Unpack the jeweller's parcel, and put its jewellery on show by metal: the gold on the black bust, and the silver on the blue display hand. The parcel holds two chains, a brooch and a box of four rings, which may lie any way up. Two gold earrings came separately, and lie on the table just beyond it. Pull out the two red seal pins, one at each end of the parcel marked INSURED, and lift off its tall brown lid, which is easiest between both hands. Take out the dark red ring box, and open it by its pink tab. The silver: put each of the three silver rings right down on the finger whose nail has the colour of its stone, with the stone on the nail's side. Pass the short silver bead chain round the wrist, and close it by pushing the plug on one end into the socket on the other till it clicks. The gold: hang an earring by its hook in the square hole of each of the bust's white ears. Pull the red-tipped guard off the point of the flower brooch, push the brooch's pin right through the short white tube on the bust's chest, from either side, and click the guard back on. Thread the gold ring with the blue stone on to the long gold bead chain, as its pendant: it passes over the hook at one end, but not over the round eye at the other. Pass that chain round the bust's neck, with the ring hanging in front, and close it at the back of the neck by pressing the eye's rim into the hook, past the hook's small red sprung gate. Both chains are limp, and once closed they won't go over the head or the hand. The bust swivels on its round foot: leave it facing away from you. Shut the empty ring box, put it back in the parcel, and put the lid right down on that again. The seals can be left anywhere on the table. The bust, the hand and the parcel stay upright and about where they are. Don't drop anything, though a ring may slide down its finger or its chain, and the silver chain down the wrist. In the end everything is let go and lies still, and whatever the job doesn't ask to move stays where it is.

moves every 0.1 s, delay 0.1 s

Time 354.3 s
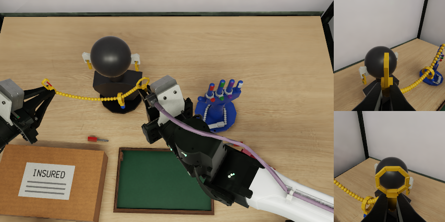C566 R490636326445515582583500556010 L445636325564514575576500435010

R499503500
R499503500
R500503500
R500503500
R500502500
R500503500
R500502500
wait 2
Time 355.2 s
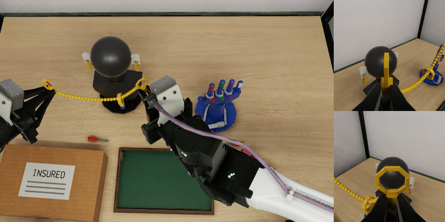C566 R490637326445515582583500556010 L445636325564514575576500435010

hold
hold
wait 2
R497494502 L504498502
R493488504 L507495504
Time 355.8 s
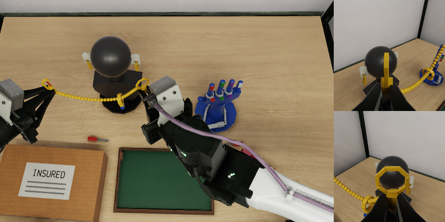C566 R490637326445516582583499556010 L445636325564514575576500435010

R490483506 L510493506
R488485507 L513489506
R488493507498501497490 L513486506
R489499506498501496490 L511487506
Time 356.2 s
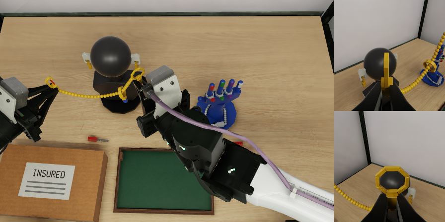C566 R487628327444512582583501556010 L448635326564515575576502435010

R491501506498501496490 L509488505
R494505504498501497490 L506491504
R495505504498501497490 L505491504
R494505504499501497490 L506491503
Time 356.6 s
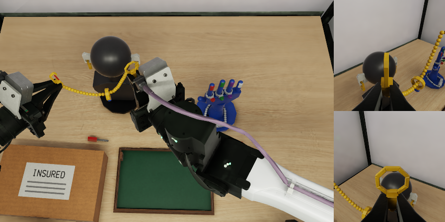C566 R485626328444514582583501556010 L449634327563515576577502436010

R493502504 L507490503
R493501505 L508489502
R494501504 L508490502
R495504503 L506490501
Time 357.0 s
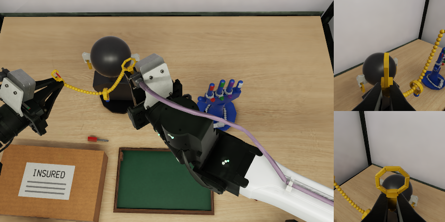C566 R484623329444514582583501556010 L450633328563515576577502436010

R496507503 L505492501
R497509502 L504493501
R497509502 L504493500
R497508502 L504493500
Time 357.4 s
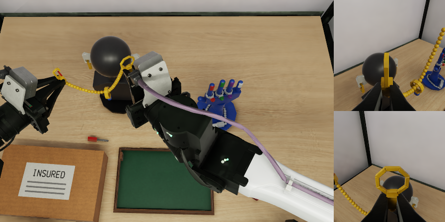C566 R484623329444514582583500556010 L450633329563516576577501436010

R497508502 L504492499
R497507502 L504493499
R498504501 L503495500
L501498500
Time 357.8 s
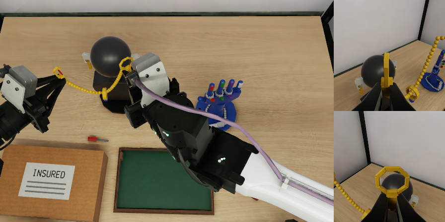C566 R483625330445516582583499556010 L451631329564515576576501436010

hold
hold
hold
hold
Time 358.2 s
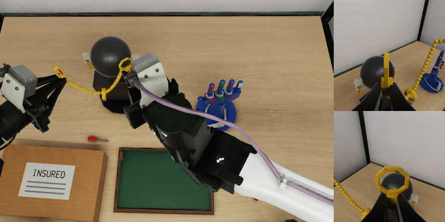C566 R483625330446516582583499555010 L452631329564515576576500435010

R506497508501499501490 L495493509501500499490
R512496517502499502490 L489486518502500499490
R516495526503499503490 L485479526503501498491
R519493532504499504490 L483478530503501497491
R516494537504498504490 L487482533503502497490
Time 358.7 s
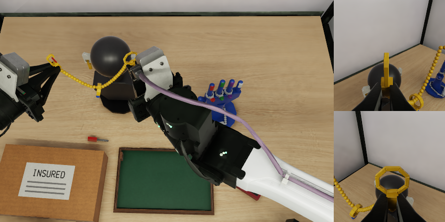C566 R486625334446515583584499554010 L448627335563512577577501437010

R510496539504497503490 L492485536503503497490
R504499533503496502490 L496485526504503498490
R499497535503496502490 L497488530504502498491
R497492536504495503490 L498492532504502499490
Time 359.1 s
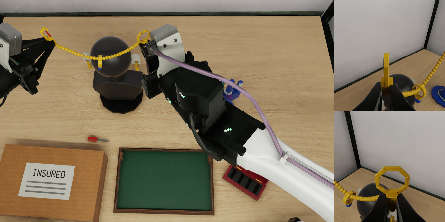C566 R490626347447514584585498553010 L446624348563510577577499436010

R498488537505496504490 L499493534504501499490
R500490542505497504490 L500495538503501499490
R500493543504497504490 L502496539503501498490
R499492539504497504490 L501493537504501499490
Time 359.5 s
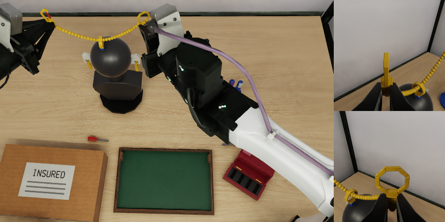C566 R490625358447511584584499554010 L445623358564508577577499436010

R500493541503497504490 L501495539503500499491
R501494542503497504490 L500497540502500498490
R501493539503497504490 L500497537
R503508536499497505490 L499510534497499497490
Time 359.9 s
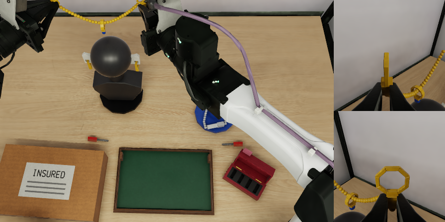C566 R489624371446508584584500554010 L445623371565506576576500435010

R503521532494498507490 L499522530492498496490
R502520523494498507490 L499521521492498496490
R502525521491499509490 L499528519490498495491
R503528519489499511490 L498533517488498495490
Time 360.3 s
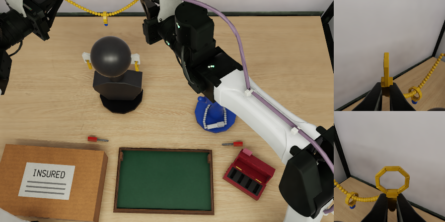C566 R490632381446513583584504554010 L445630381565509576576492436010

R503521515490499512490 L499528513489498495490
R504527514489500512490 L499534511487497495490
R504533512487501513490 L499538508486497494490
R504525508490501511490 L499531504488497496490
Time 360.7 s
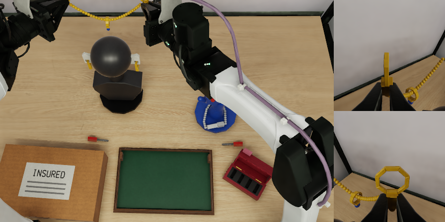C566 R489640384446517582584514552010 L445637385564513576577483439010

R504535506488502511490 L498542502485496495490
R506544504485502511490 L498550499483495495490
R506539503487502510490 L499547497484496495490
R506546503485503510490 L499554497482496495490
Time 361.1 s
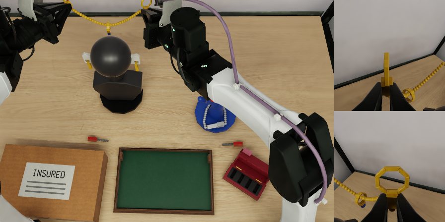C566 R489649385446523581584527548010 L444646386562519577578472444010

R506549502485503511490 L499556496482495494490
R506539501488503510490 L499547495485495495490
R506542495487505511490 L499549489484493493490
R506541490487506513490 L499546485485492492490
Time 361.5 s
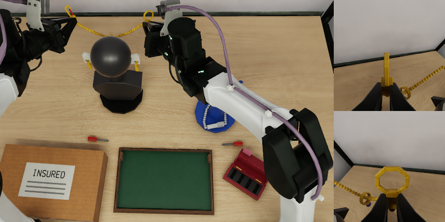C566 R490660385447529580583536542010 L444658386559526576579461452010

R506539483487509515490 L498544477485489490490
R506536478487511516490 L497539472486487489490
R502526473490511516490 L498527469490486490490
R501515471494511515490 L498511469495487492490
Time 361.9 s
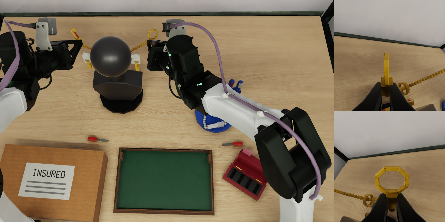C566 R491676379451537579583548529010 L444675379554536576578446470010

R503499479498509513490 L497496478501490494490
R506487482501508511490 L497491480503492496490
R507478485504507510490 L498494481504493498491
R507478483504506509490 L499499478502494499490
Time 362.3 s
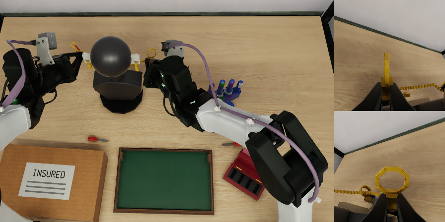C566 R490682372454539580582553522010 L445676374550534580578442476010

R505482487504505508490 L499498482502496499491
R504486488503504506490 L500496485503497500490
R505488490503504505490 L499496486503498500490
R506489488502503505490 L500498484503498501490
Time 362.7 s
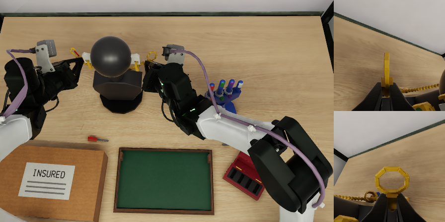C566 R490680369456536582581554520010 L445676369547533582578442479010

R505488487503503505490 L499498484502498501491
R505486487503502505490 L500498485503498501490
R505486488503503505490 L500498485503498501490
R505487491503502505490 L500499487
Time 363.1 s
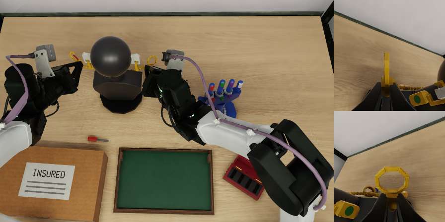C566 R490681366456536582582554520010 L445676367545532583579442480010

R506487494502502505490 L499499489
R506488496502502505490 L499498492
R506488496501502505490 L499498492
R506488496501502505490 L500498492
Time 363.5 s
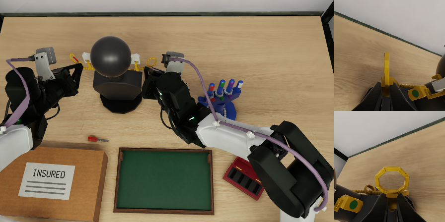C566 R490680365456535583582554520010 L445676366544532584579443480010

R506488496501502505490 L500499492
R505489497502501504490 L500499494
R503491499502501503490 L500499497
R501497500
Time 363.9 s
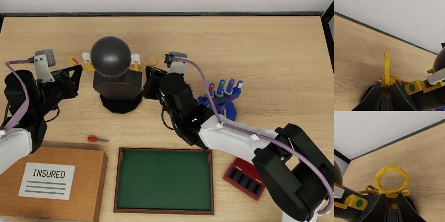C566 R491678364456532584580557520010 L445676364544531584580443479010

hold
R501504500
R500504500
R500504500
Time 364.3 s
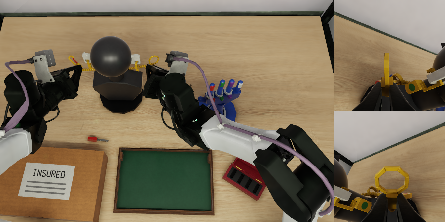C566 R491677364456531584579558520010 L445676364544531584580443479010

R500503500
R500503500
R500503500
R500503500
R500503500
R500503500
R500503500
R500503500
R500502500
R500502500
R500502500
R500502500
R500502500
R497503493501498498490 L502502492502502503490
R495505486503497496490 L505503485504503505490
R491506479506494494490 L508504479508505509491
R488501477510492492490 L510499479513507512490
R487493482515490490490 L509495485518509515491
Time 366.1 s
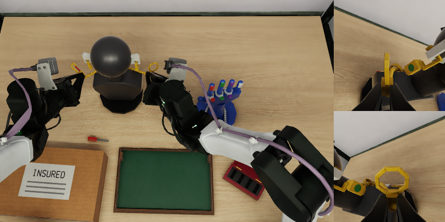C566 R490681360455533583581554522010 L446679359545532583581446477010

R488487488518488489490 L508493491520510517491
R490486493519488489490 L508492495522511519491
R489488494518487488490 L509492496523513520490
R488491494517487488490 L510495496522514521490
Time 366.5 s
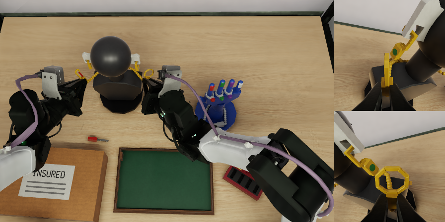C566 R488680356451527583583542535010 L448678355547525585586463463010

R487494493517486488490 L511500496521514521490
R487498493516486487490 L512502495520514521490
R487501493516486487490 L512503494520514521490
R487502494515486486490 L512503494521514521490
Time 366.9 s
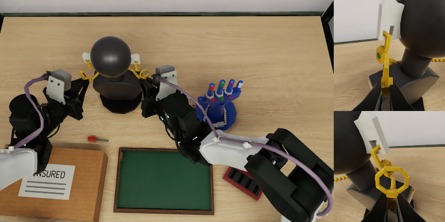C566 R486678355445520581583526550010 L451677354553518583585491448010

R487502494516486486490 L512503494521514521490
R487502493516486486490 L511503494521514521490
R488502493516485487490 L511503493520514521490
R488503493516485486490 L511503493520514521490
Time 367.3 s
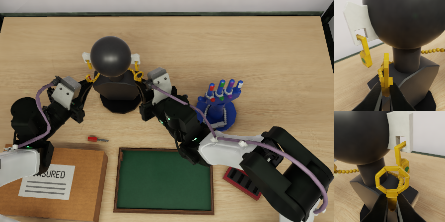C566 R483678353439517578579511560010 L453678352558514580579514441010

R489503494517484485490 L510505493520514521491
R490504495519484484490 L510507493519514521491
R490505496520483483490 L510507494519514521490
R491507497520484483490 L510506494519513521490
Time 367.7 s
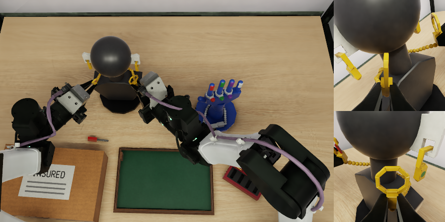C566 R481679352432514572572492569010 L456678351564511576567540437010

R492507498519485484490 L510506496520513521490
R492505499518486486490 L511505497520513521490
R492504499518486487490 L512505498520513521490
R491502499518486488490 L513503499521514520490
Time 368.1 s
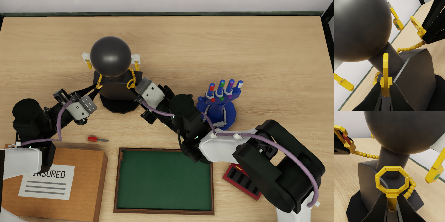C566 R480682351426515566561471574010 L458679349569511571551562441010

R491500500518486488490 L514502499521514520490
R490499501518486488490 L515504499520514520490
R490497502519485488490 L515504498519514520490
R492498502514488492490 L512505499513512515490
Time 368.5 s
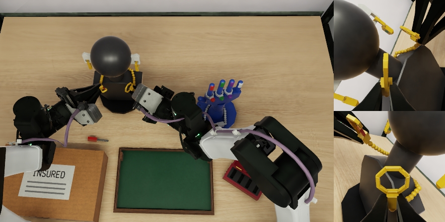C566 R478683351421515559547452574010 L460679349574510567530583454010

R492501501513489491490 L512507498512512515490
R493504500513489490490 L513508497512512516491
R493502500511490492490 L511508498509510513490
R493504501511490491490 L513506498511511514490
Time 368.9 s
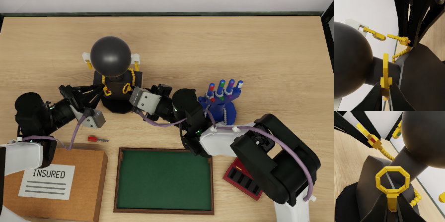C566 R477683351418514555538442572010 L462679349577512563516591463010

R494506502511489490490 L512505497512512515491
R494507502509491491490 L511503498510510512490
R496507501506493493490 L509503498506509508491
R497507500502495495490 L507501498502506504491
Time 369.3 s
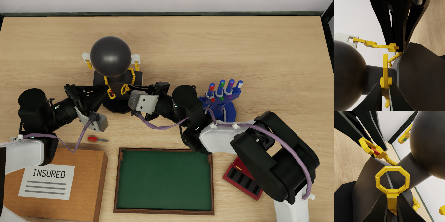C566 R476683351415514551529432567010 L464681349579516560501596473010

R497506501501495497490 L506500498500506501490
R497505501500496498490 L506499498499505500491
R497504501500496499490 L505498499499505500490
R498504501499497499490 L504499499499504500491
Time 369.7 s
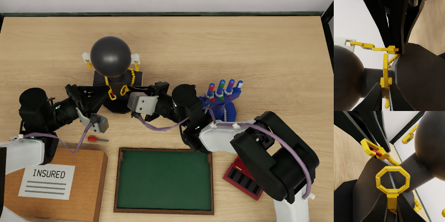C566 R476684351415515550527430567010 L464681349579516559499597474010

R499504501 L503500499499503500490
R500502500 L502502498
L501502498
hold
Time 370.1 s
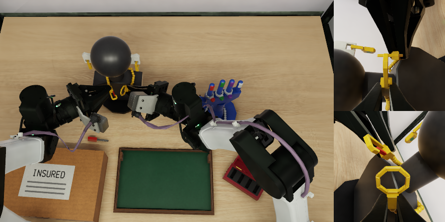C566 R476685351414516548524431568010 L465681348581517556498597474010

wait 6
R497498499
R494497499
R495497499
R493496499
R491496498501500501490
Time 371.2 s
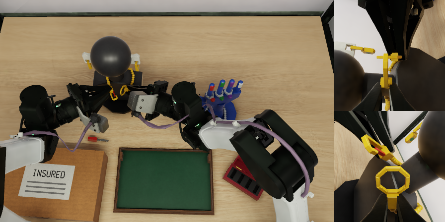C566 R475684352414516548524431568010 L465681348581517556498596474010

R492496498
R493497498
R495499498
R496500499
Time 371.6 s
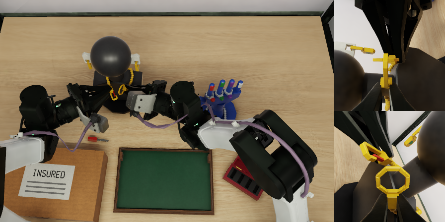C566 R474684351413516547524430568010 L465681348581517556498596474010

R496500499
R496500499
R497499499
R498498499
R499498500
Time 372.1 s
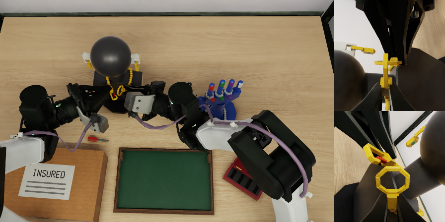C566 R473684351414516548524430567010 L465681348581517556498597474010

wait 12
R498500499
R496500497
R494500496
R493500495
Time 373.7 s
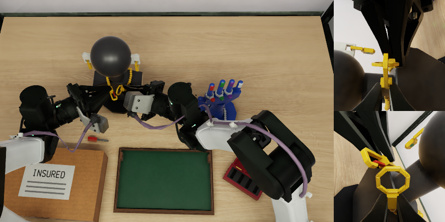C566 R473683351414515548525430567010 L465681348581517556498597474010

R492500495499501500490
R492500495
R494500496
R496501496
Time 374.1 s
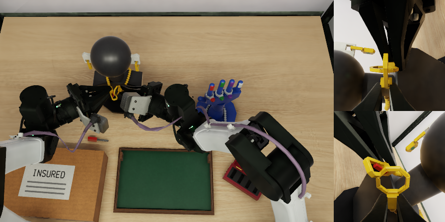C566 R471683350414515550527430567010 L465681348581517556498597474010

R497502497
R497502496
R497502496
R497502496
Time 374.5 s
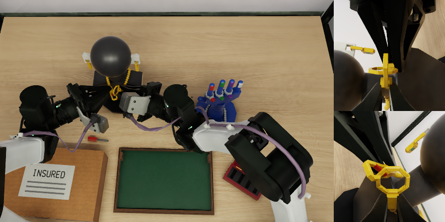C566 R471683350415515550527430567010 L465681348581517556498597474010

R497502496
R497502497
R498502497
R498502497
R498502497
R498502497
R498502497
R498501497
R498501498
R498501498
R499501498
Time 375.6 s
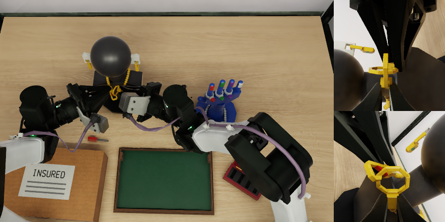C566 R471683350415515550527431567010 L465681348581517556498596474010

R499501498
R499501498
R499501498
R499501498
R499501498
R499501498
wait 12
L499500503500499500490
L497500505500497501490
L497500506500497501490
L495500508500495501490
L493500511500493501490
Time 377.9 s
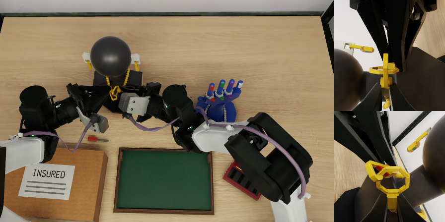C566 R471683350415516550526431567010 L465681348581517556498596473010

L493500511500493501490
L494500510501494501490
L495499509501495501490
R502499501 L495499508501495501490
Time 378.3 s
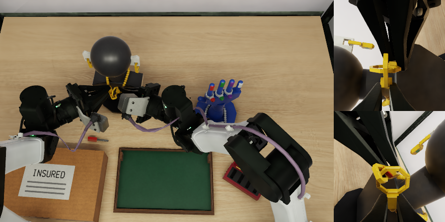C566 R470683350414516549526431567010 L464682349580518558498596473010

R502499502 L495499508501495501490
R502499502 L495499508501495501490
R502499502 L495499508501495501490
R502499502 L496499507501496501490
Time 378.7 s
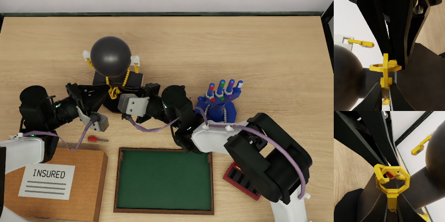C566 R470683349414516549526431568010 L464682349579518559499596473010

R502499502 L497499505501497501490
R502499502 L498498504
R502499502 L499498503
R502499502 L500498502
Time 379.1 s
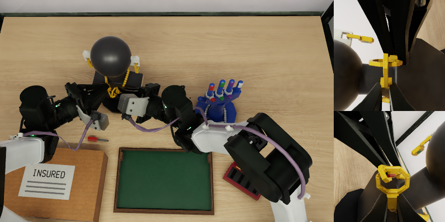C566 R470683349414516549525431568010 L463682350577518561499596473010

R502499502 L500498502
R502499502 L500498501
R501499501 L500498501
hold
